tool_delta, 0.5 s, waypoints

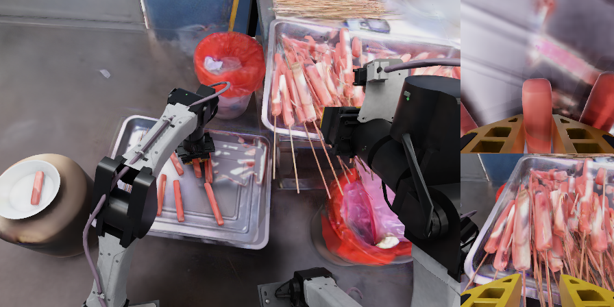R 206 360 281, -6 52 85, 100 0 7, 27. L -54 730 384, 0 100 -1, 97 0 24, 17. Camera 996, 6 87 49, 100 -6 0

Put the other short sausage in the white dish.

R500500500500500500501 L502498466501501499498
